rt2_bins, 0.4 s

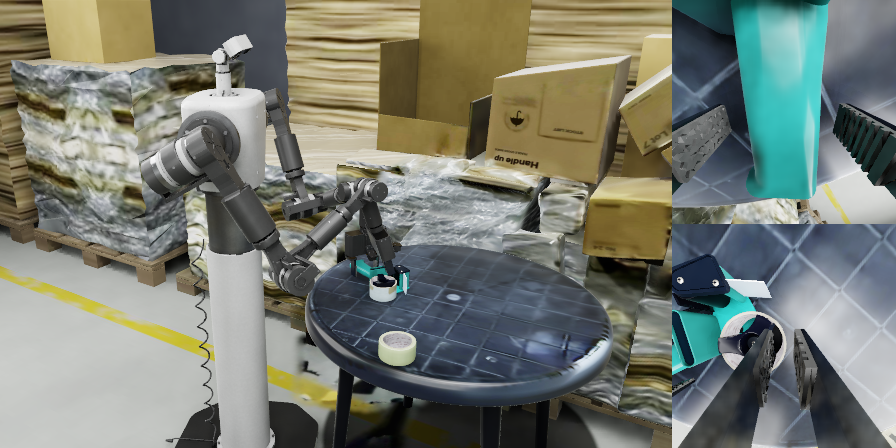R 507 -78 113, 30 9 -95, 29 -96 -1, 16. L 423 79 37, -1 0 -100, -81 -59 1, 80. Camera 520 -1774 877, -10 93 -34, 99 10 0

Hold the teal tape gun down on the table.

0 128 128 118 127 128 129 206 127 128 125 128 128 129 232
